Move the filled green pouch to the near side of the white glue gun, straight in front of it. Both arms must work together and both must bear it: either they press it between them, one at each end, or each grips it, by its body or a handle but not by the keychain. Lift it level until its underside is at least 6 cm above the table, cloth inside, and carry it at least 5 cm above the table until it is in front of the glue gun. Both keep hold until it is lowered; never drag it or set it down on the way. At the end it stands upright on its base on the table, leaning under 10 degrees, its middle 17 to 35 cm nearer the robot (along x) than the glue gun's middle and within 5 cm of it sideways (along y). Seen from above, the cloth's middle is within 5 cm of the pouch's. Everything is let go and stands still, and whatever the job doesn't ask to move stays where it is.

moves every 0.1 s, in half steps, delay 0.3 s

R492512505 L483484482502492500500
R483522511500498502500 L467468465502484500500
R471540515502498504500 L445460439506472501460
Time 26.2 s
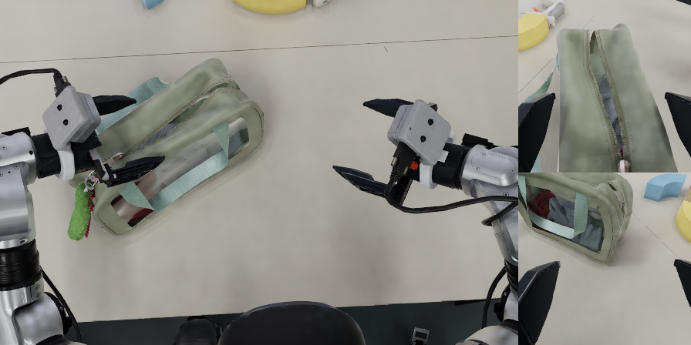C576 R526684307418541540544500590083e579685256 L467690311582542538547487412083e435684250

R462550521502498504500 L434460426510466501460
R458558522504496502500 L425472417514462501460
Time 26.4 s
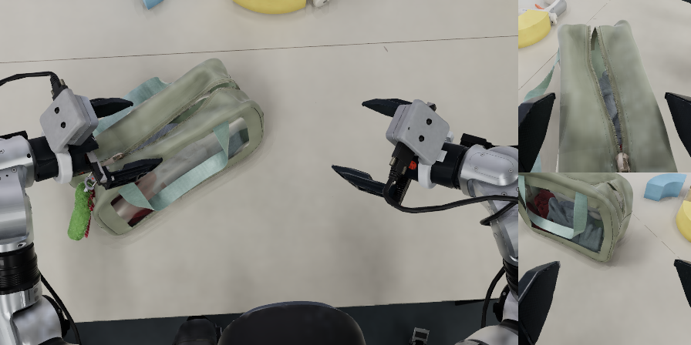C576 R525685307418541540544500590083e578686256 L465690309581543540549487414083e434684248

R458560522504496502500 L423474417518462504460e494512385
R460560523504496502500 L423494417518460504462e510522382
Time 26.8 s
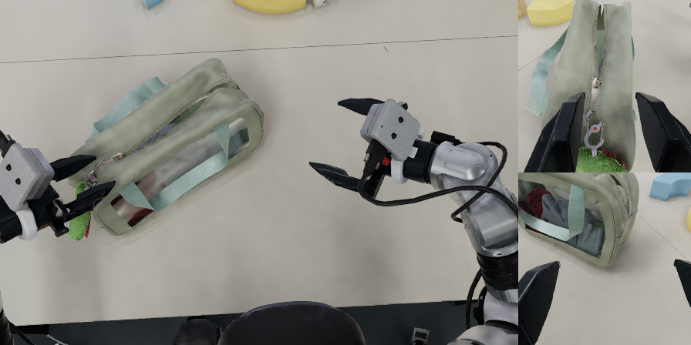C576 R518695311416538539542501591083e574692257 L451689293568544558569488428022e430686228

R460562521504496502500 L430552434515460509500
R462562519504494502500 L443580461511460511500
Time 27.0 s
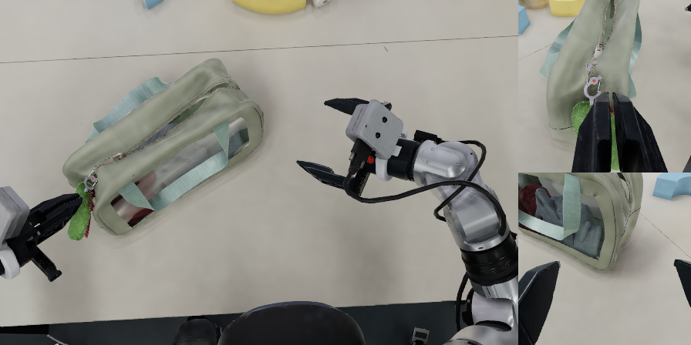C576 R514701313415536538541502591083e571695257 L444691286561541568577489437000e433689218

R460562519506494503500 L455598484507460509500
R462560517506494505500 L471608515505462510500
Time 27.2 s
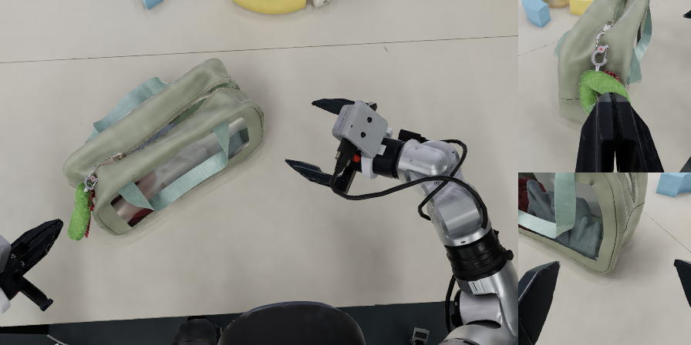C576 R511707315414535538541502591083e568698257 L438696280552538577584492447000e438694210

R460558517506494505500 L479618530501462506500
R469552513506494503500 L489600539501468506500
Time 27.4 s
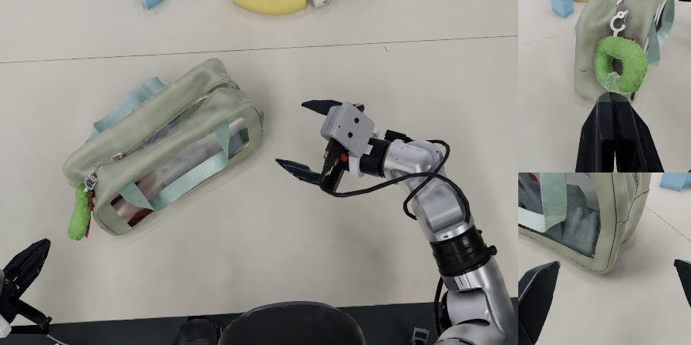C576 R508713317414535537540502591083e565700257 L434703278541535584591495458000e444699206

R473542512506494503500 L493586538501472506500
R482522504504494502500 L498554520498484504500
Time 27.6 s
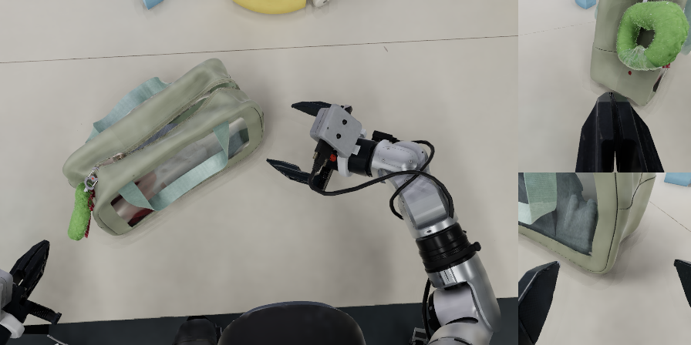C576 R505719319413533537540502592083e561701258 L431713281529534589595497470000e450703207

R488504501504496502500 L501528506498496504500
R490492499 L504508498
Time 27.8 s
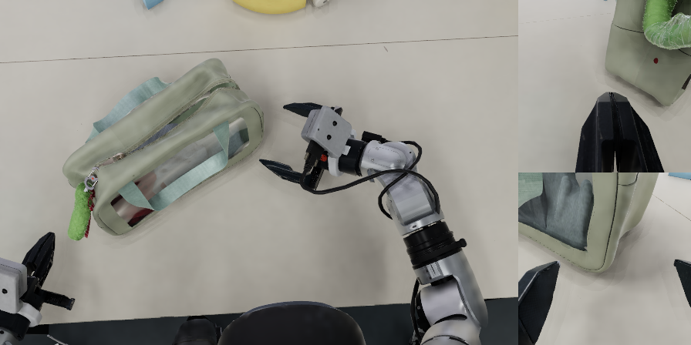C576 R503724320413533536539501592083e559702259 L430720284520533592598498479000e454707209

R488490497504496502500 L504504498
R488490497 L506502497
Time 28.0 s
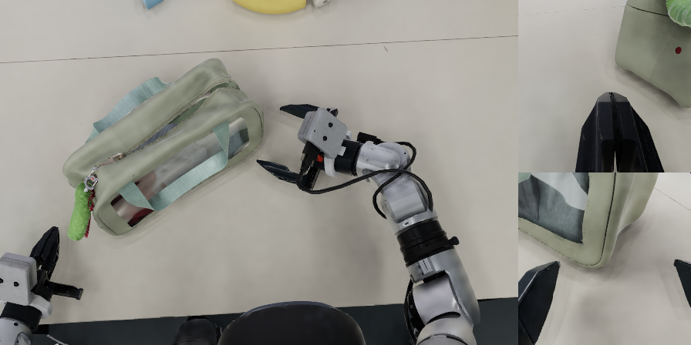C576 R503726320413532536539501592083e558702259 L430723285517534593598499482000e456708210

R488488497 L506504497
R488490497 L506504497
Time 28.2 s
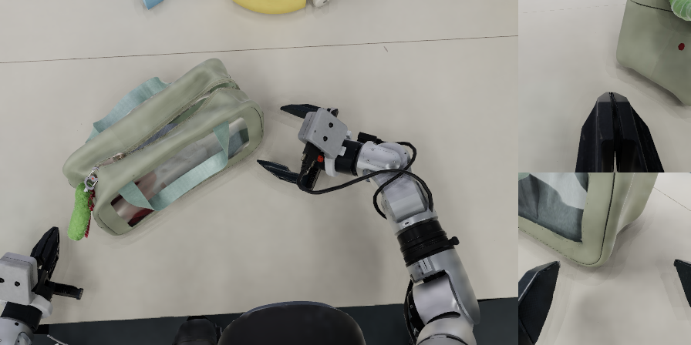C576 R503726320413532536539501592083e558702259 L430723285517534593598499482000e456708210

R488490497 L506504497
R488490497 L504504496
R488490497 L504504496
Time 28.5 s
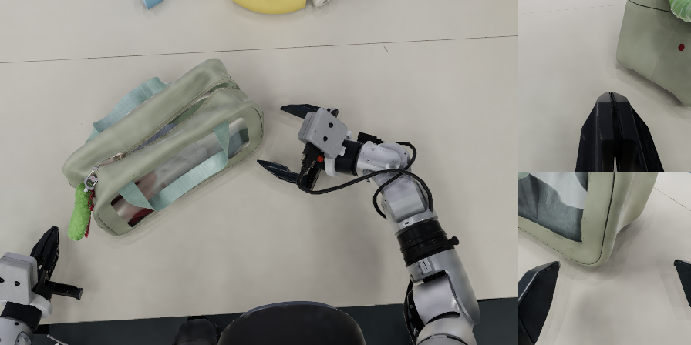C576 R503726320413532536539501592083e557702259 L430723286517533593598499482000e455708210

R488490497 L504502498
R490490499 L504502498
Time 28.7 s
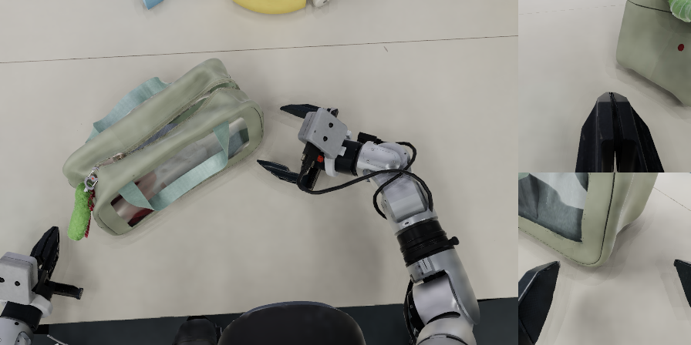C576 R503726320413532536539501592083e557703259 L430723285517534593598499482000e455708210

R494490499 L504502498
R496494500 L502502496
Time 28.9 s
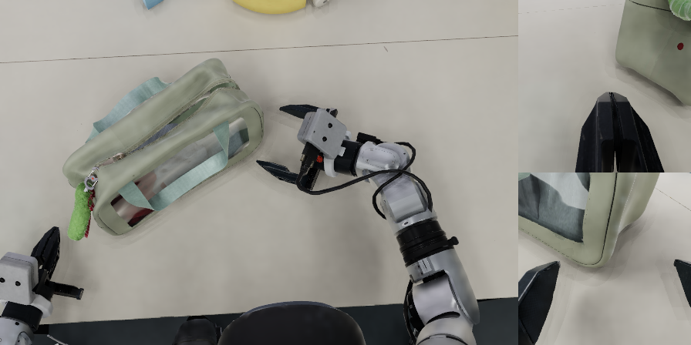C576 R502726320412532536538501592083e557703260 L430723285517534593598499482000e455708210

R496496500 L502502496
R498496500
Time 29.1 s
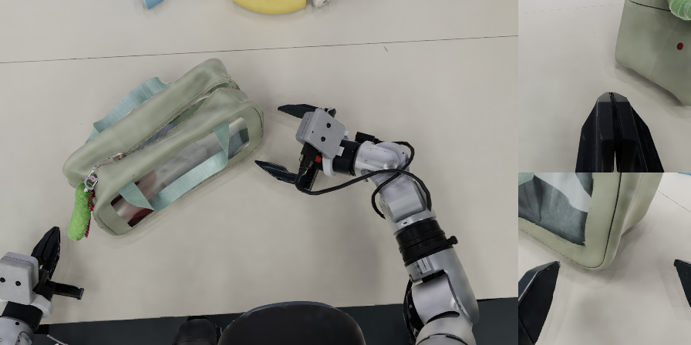C576 R502725320412532536538500593083e557702260 L430723286517534592598499482000e455708210

R498496500
hold
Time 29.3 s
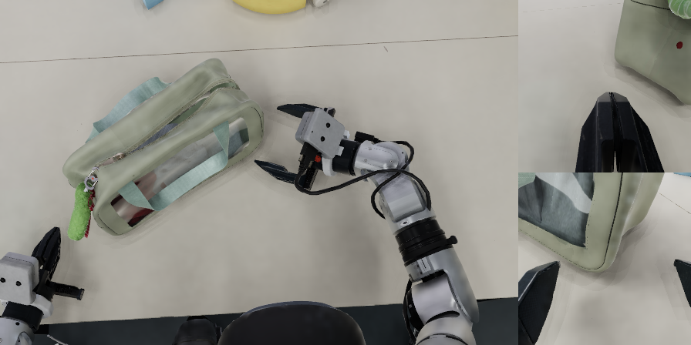C576 R502725320412532536537500593083e557702260 L430724285518534592598499482000e455708210

hold
hold
hold
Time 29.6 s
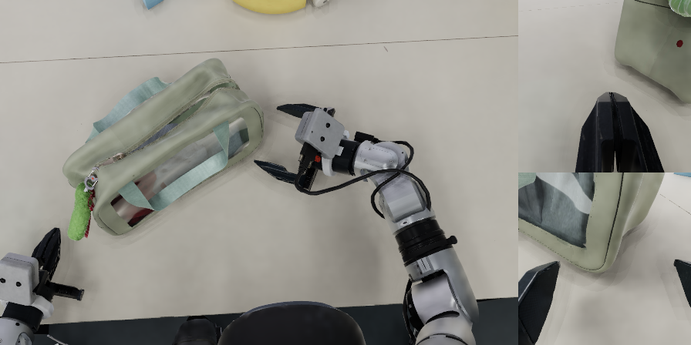C576 R502725320412531535537500593083e557702260 L430724285518534592598499482000e455708210

hold
hold
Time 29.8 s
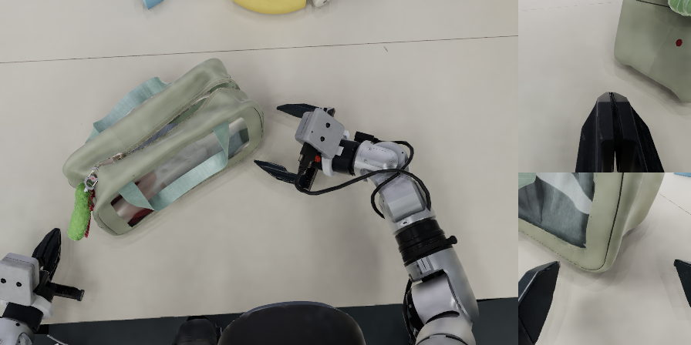C576 R502725320412531535537500593083e557702260 L430724285518535592598499481000e455708210

hold
hold
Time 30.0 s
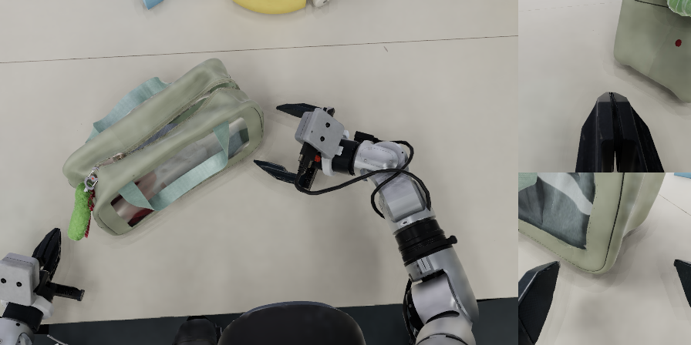C576 R502724320412531535537500593083e557702260 L430724285518535592598499481000e455708210

R486500497 L509500515
R472500496 L516500527
R451500492 L528500545
R441502487500502498500 L536504551
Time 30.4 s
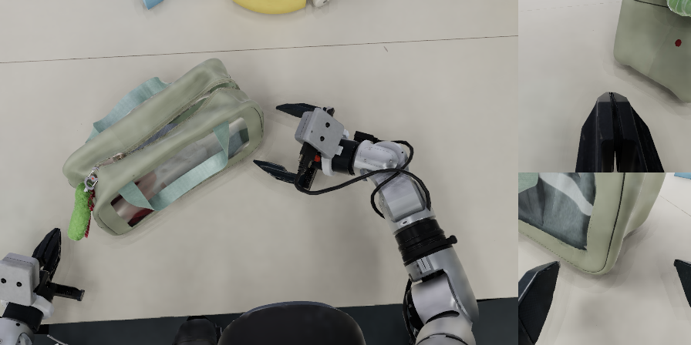C576 R501724320412531535537500593083e557703260 L431724286518534592598500481000e455708210

R447504483 L538504546
R459504484 L535506535498502500500
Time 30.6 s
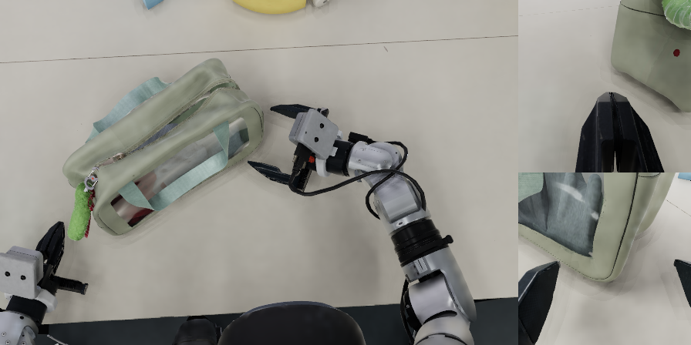C576 R497724319411530535537501593083e555703260 L432723289518534592598500481000e456708212

R471504483 L528504521
R476504480 L525500514
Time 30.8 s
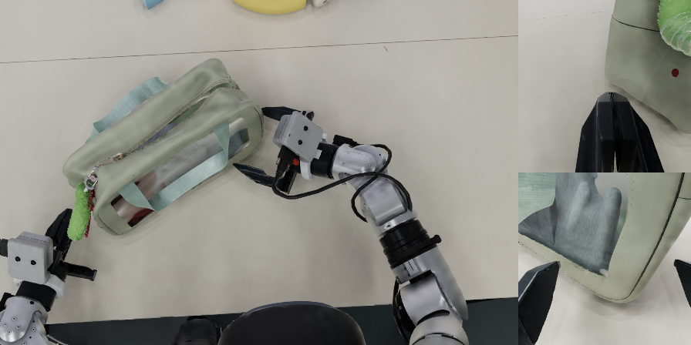C576 R492724318411530535537501593083e553704260 L436723294518534592598500481000e456709214

R483502482 L519498508
R487502485 L518496506
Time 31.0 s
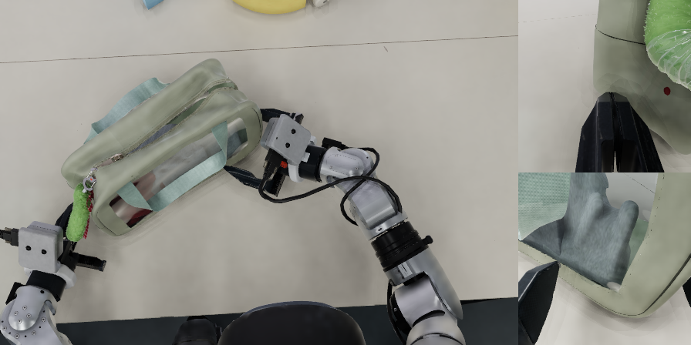C576 R490724317412531537539500592083e552704259 L437723296518535592598500481000e456710215

R487502485 L516496505
R487502485 L516498505502506498500
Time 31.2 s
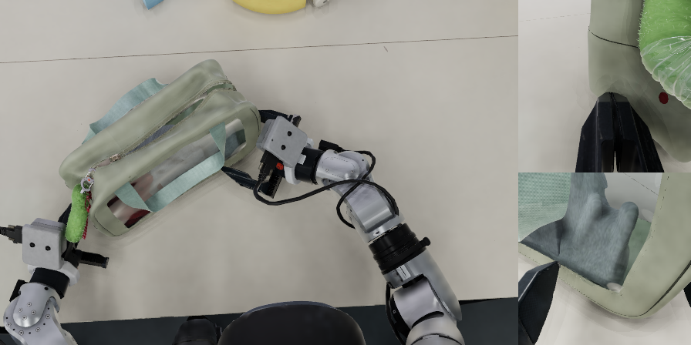C576 R490724317414532539541499591083e552705259 L438724296516535592599501483000e457710215

R487502485 L516496505502506498500
R487502485 L516496505502506498500
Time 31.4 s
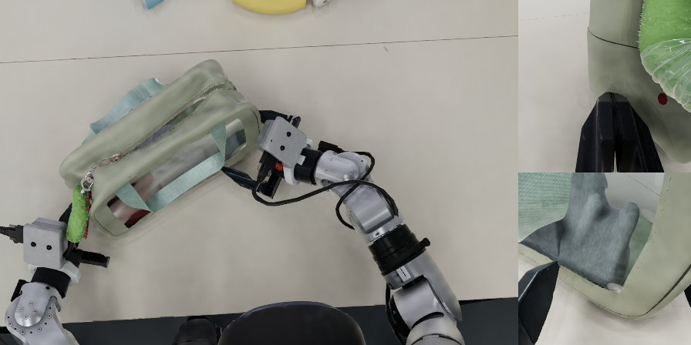C576 R490724317414532539541499591083e552705259 L438724296516536592599501483000e457710215

R487502487 L516496505502506496500
R489500487 L516496505502506496500
R491500489 L516496505502506496500
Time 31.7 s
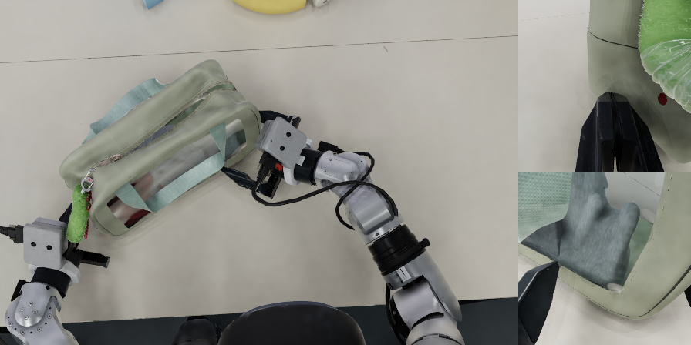C576 R489724317414532539541499591083e552705259 L438724296516536592599501483000e457710215

R491500489 L516496505502506498500
R491500489 L516496505502506498500
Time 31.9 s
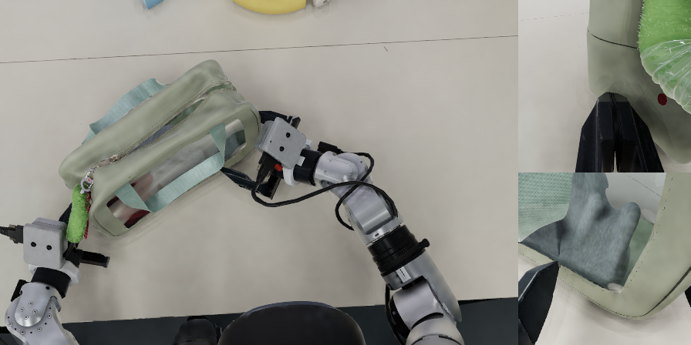C576 R489724317414532539541499591083e552705259 L438724296515536592599501483000e457710215

R491500489 L516496505502506498500
R491500489 L516496505502506498500
R491500491 L516496505502506498500
R491500491 L516498505502506498500
R491500491 L514498505
R491500491 L514498505
R491500491 L514496505
R491500489 L514498505
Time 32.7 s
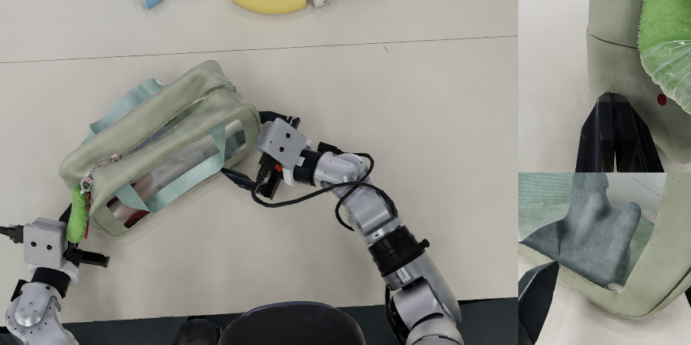C576 R489724317414532539541499591083e552705259 L438724296515536592599501483000e457710215

R491500489 L514498505
R491500491 L514496505
R491500491 L514496505
R489490489 L516486505
R489478489 L516476505
R489448489 L516444505502504496500
R487418489500496504500 L513416507504504496500
R485396491501494506500 L511396507506504497500
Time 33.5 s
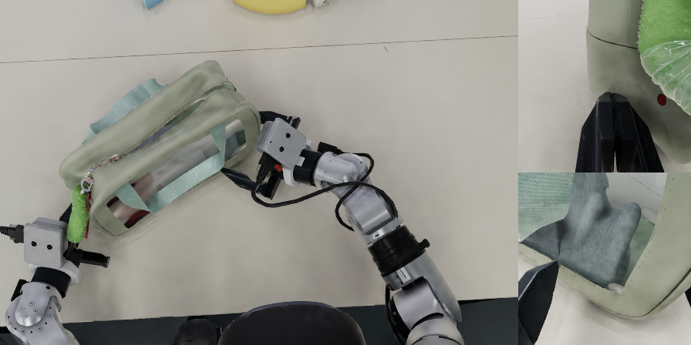C576 R490724317414533539541499591083e553705259 L438723296516537592599501483000e456710215

R483392488499494506500 L512396505504504496500
R485414489499494506500 L514418501504504496500
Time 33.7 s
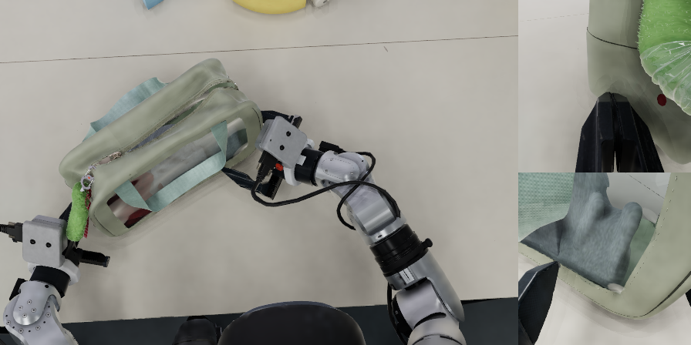C576 R490719317415534540542499591083e553704260 L438717296516537591599501483000e455709216

R487436487499494506500 L514442499502506496500
R487462487499492506500 L514470499503506494500
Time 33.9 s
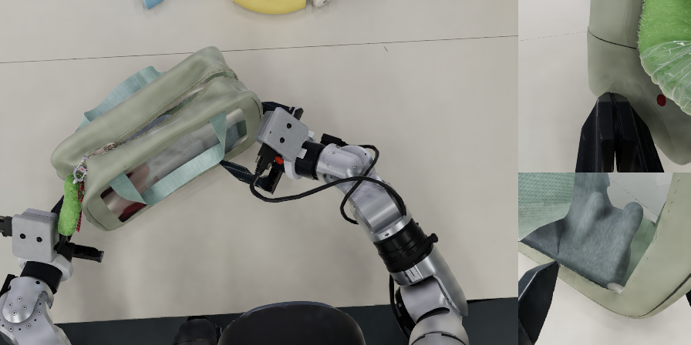C576 R490710317415534540542498591083e554702262 L438709297515537592599501483000e451708219

R487474489499492506500 L514482501504508496500
R487480491499492506500 L514490501504506496500
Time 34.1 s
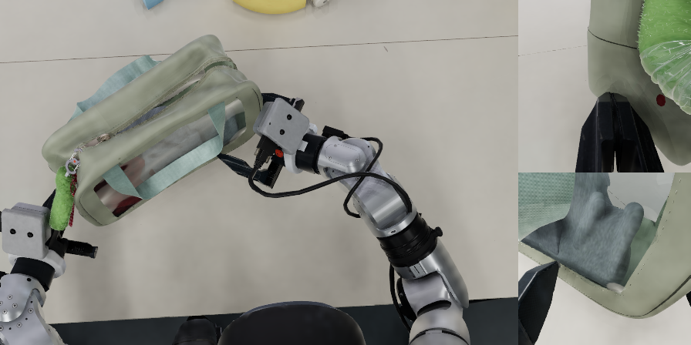C576 R490705317415534541543499590083e554700264 L438704296514537592599501484000e449707221

R485482491501492508500 L514490503504506496500
R485482491501492508500 L514490503504506496500
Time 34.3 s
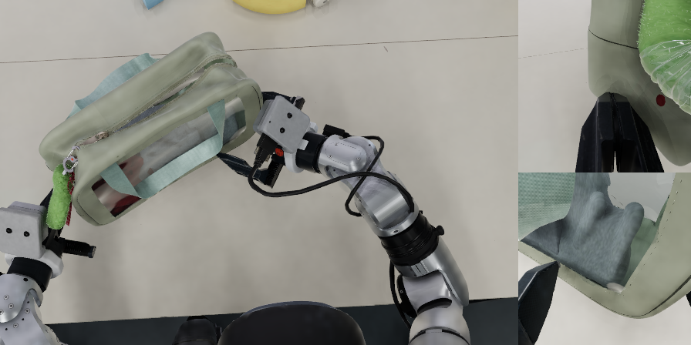C576 R490704317415534540543499590083e554700264 L438702296514537592599501484000e448707221

R485482491501492508500 L514490503504506496500
R485482489501492506500 L514492503504508496500
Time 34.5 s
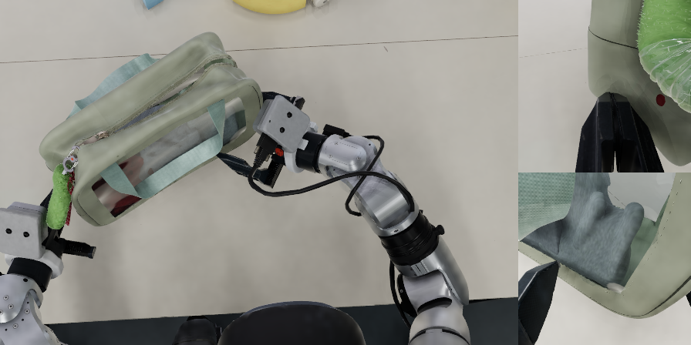C576 R490704317415535540543499590083e554700264 L438702296514537592599501484000e448707221

R485482491501492506500 L514492503504508496500
R485482491501492506500 L514492503504508496500
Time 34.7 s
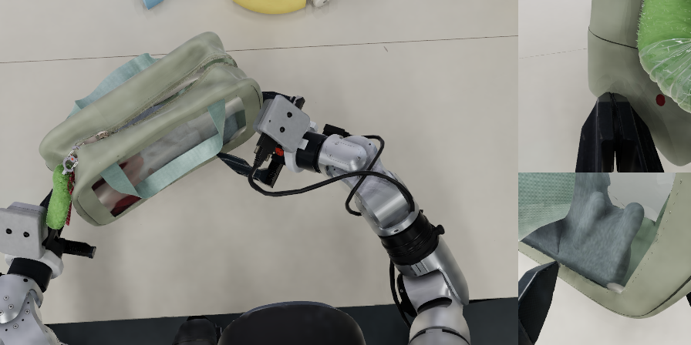C576 R490704317415535540543499591083e554700264 L438702296514537592599501484000e448707221

R485482491501492508500 L514492503504506496500
R487482491501492508500 L514492503504506496500
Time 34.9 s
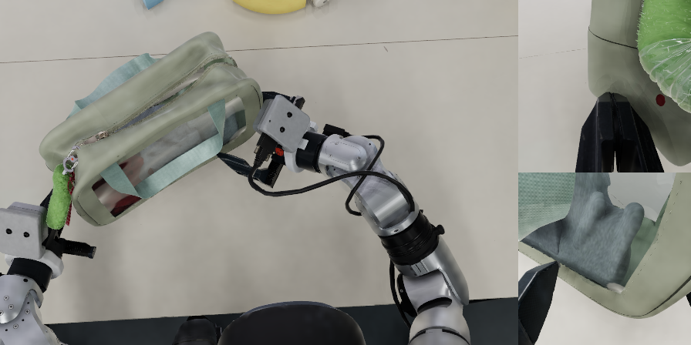C576 R490704317415535540543499590083e554700264 L438702296514536592599501484000e448707221

R487482491501492508500 L514492503504506496500
R485482491501492506500 L514492503504508498500
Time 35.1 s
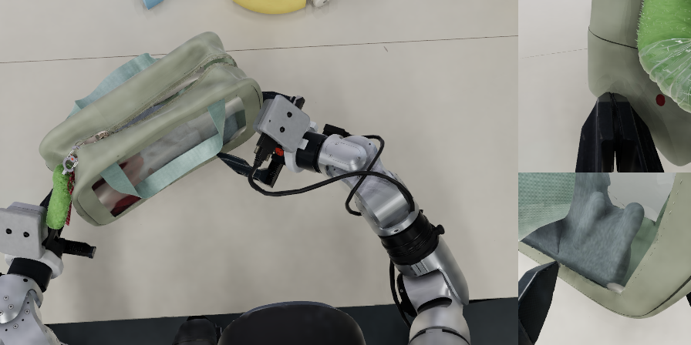C576 R490704317415535540543499591083e554700264 L438702296514536592599501484000e448707221

R485482489501492506500 L514492503504508498500
R505482490501494506500 L532492507504510496500
R525482490501498508500 L549492510502512496500
R555482489501502508500 L579492517502516498500
R577484491501504508500 L598492523502518498500
R591480490501506506500 L614494526502520498500
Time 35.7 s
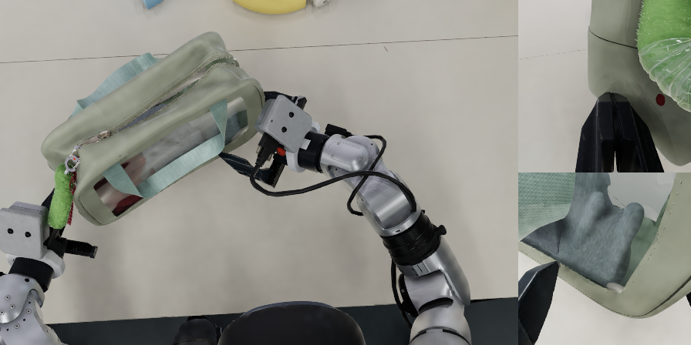C576 R492704317416535541543499590083e556700263 L440702297516536592599500483000e449707222

R597478492503506508500 L620496525502520498500
R597476492505506508500 L620498525500520498500
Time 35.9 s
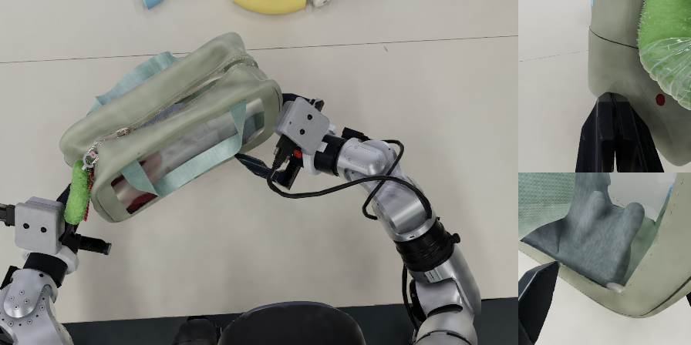C576 R500705317417535544547499588083e560700260 L447702299519536591598500479000e450708224

R599472495505506510500 L622498523500520498500
R601472495505506508500 L624498525500522498500
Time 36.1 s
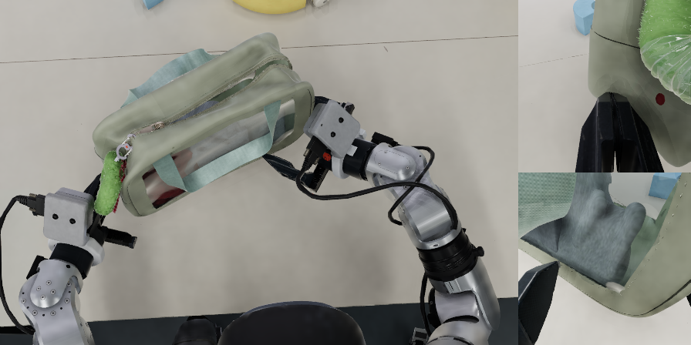C576 R510706317420536548551500586083e566700256 L457701301523535591597500475000e452709228

R601474495505506508500 L626502523500522498500
R601476495507506509500 L626502523498522498500
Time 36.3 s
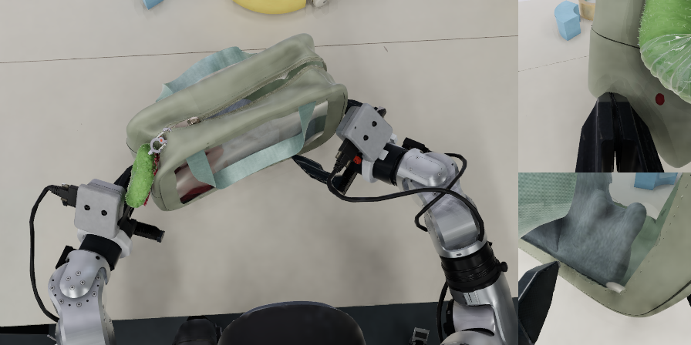C576 R520706316422536551555500584083e570699252 L466701304527535590596501471000e455710232

R603474497507506509500 L631504522498522498500
R603482497507506509500 L628510523498522500500e539496536
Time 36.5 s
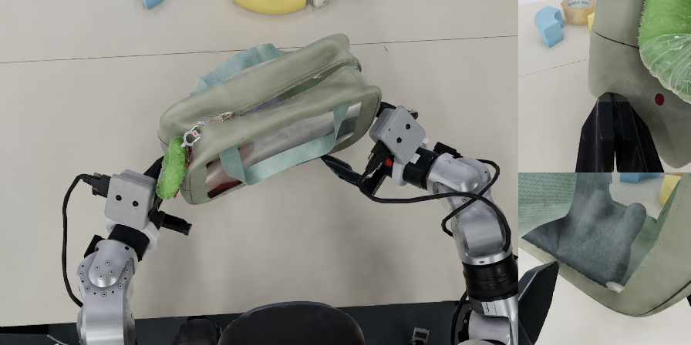C576 R530705316424536554558501581083e574698248 L475700306530534589594501467000e459711237

R602490499507506507500 L629520521498524500500e536496525
R574526499508504505500 L603552513498520498500
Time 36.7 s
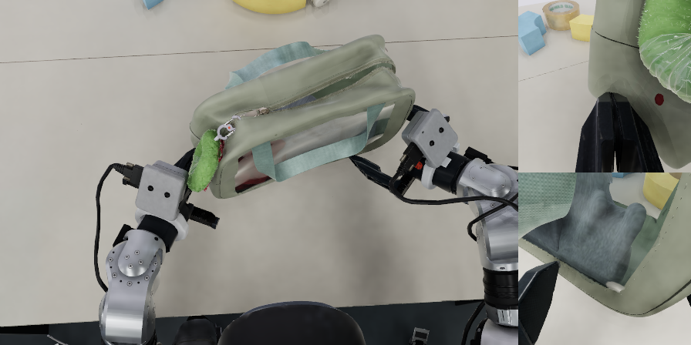C576 R537706316426536557561501579083e576697246 L482700308533534588593501464000e462711239

R548556500510502503500 L578584505498516496500
R520568500510498501500 L550588498500512496500
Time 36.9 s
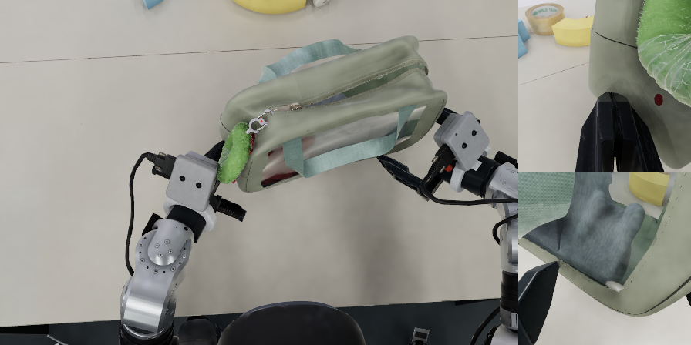C576 R547706316427535559564502577083e578696244 L491701311536535587592502461000e465711242

R504568496506494501500 L536572501503510494500
R498546496506492499500 L528544500505510494500
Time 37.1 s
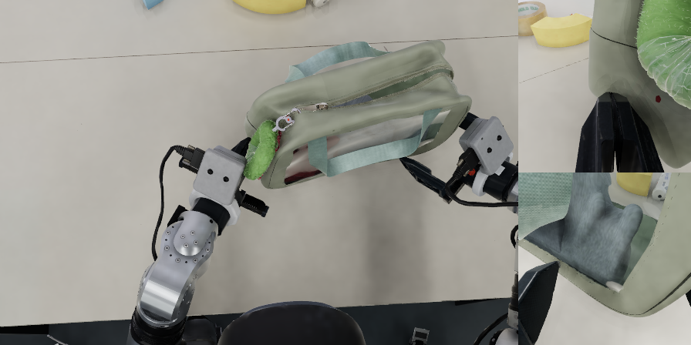C576 R555712316429533562567503575083e577697242 L499709312539537584590502457000e466712239

R496530498504492498500 L526528500505508494500
R494520497504494498500 L524516498505508494500
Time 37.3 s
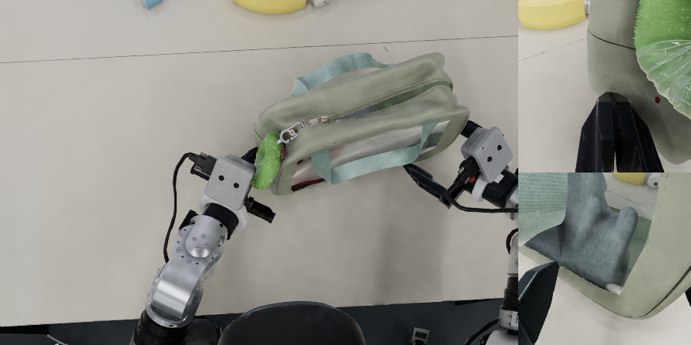C576 R556719316429532563567502574083e575699242 L500718312540538584590502456000e465713235

R494518497504494500500 L524512498505506494500
R498512498502494500500 L520506498503508494500
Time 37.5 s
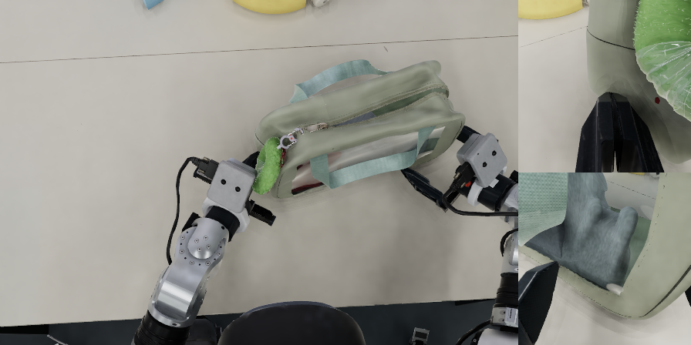C576 R556723316429532563567501575083e574700243 L500722312540538583590502456000e464713233

R500508496498494500500 L516504497500508496500
R510506495498494500500 L505504492498506496500
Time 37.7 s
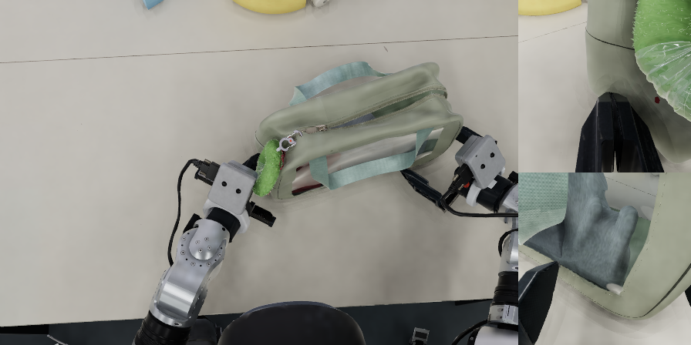C576 R556724317429531564567499575083e573700244 L500723312540536584590503456000e464713232

R518504498 L493504489498506496500
R543498494498500500500 L470496477498500496500
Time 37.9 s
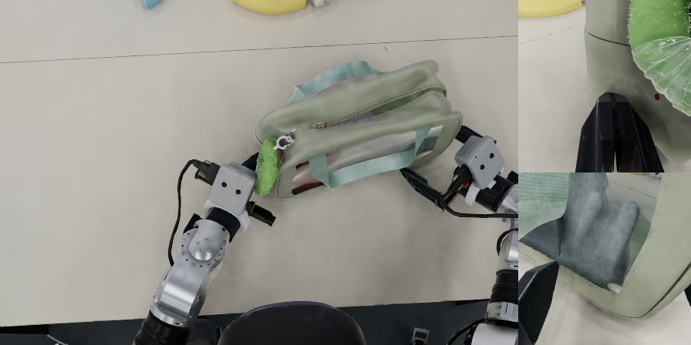C576 R556724317429530563566499575083e573700245 L500724312541535584589503455000e464713232

R567492492496508498500 L447484469502494496500
R586480483498518498500 L427472459502484498540
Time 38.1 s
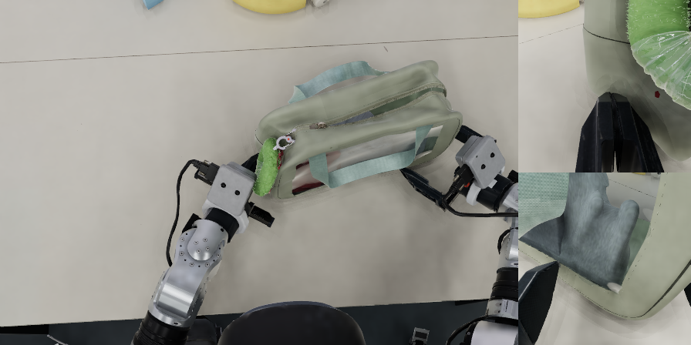C576 R556724317426529561564500577083e573700246 L500725311544536582588502452000e463713231

R591466474502524498500 L422468453502480500540
R571468474502522498500 L439466462504482500540
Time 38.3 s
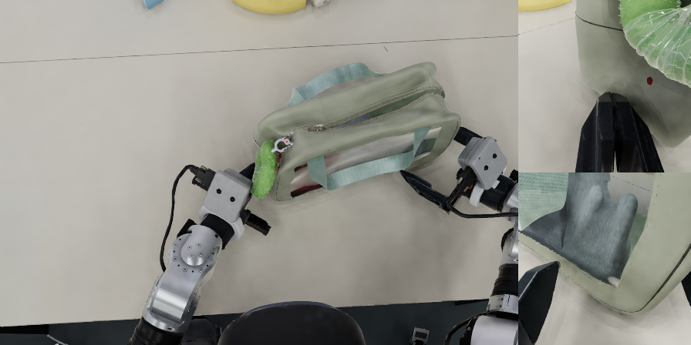C576 R558725314425531558562502579083e574699246 L498724307546535581587499451000e461712227

R554468485504518498500 L452474476504484502540
R538474497504514498500 L471486491502488502539
